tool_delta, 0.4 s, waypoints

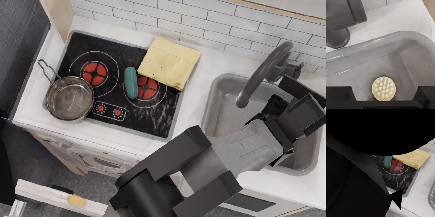R 227 888 238, 30 84 46, 83 2 -56, 34. Camera 841, 0 95 32, 100 0 0

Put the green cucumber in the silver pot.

R496501378506491484500
